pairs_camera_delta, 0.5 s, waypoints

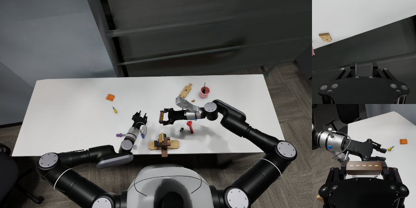R 33 70 938, -94 12 33, 12 -78 61, 57. L -81 60 1049, 27 -63 73, -91 -41 -1, 27. Camera 1159, -2 -43 -90

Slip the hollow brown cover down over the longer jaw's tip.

R: position x=+4 y=+70 z=-30 rotation rx=+9.1 ry=+6.8 rz=-13.3 grip=-40 | L: position x=-33 y=+15 z=-11 rotation rx=-13.4 ry=-1.7 rz=-10.4 grip=+1
